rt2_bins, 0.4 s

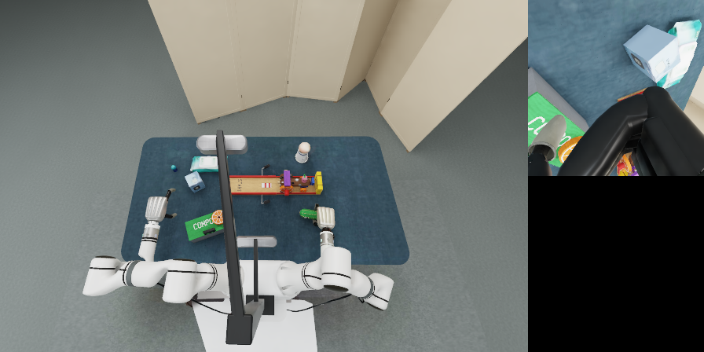R 301 -273 47, 35 46 -82, 94 -17 30, 47, tips -20 91 125, -34 135 145, -32 80 87, -42 81 67, -56 83 55. L 330 403 194, 45 -38 -81, 87 -2 49, 103, tips -1 69 141, 8 164 142, 18 80 84, 35 78 77, 50 82 63. Camera -43 -29 1260, 43 1 -90, -2 -100 -2

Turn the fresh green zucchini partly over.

0 133 104 137 150 207 66 187 128 128 128 128 128 128 128 128 128 128 128 128 128 128 128 128 128 128 128 128 128 0 128 128 128 128 128 128 128 128 128 128 128 128 128 128 128
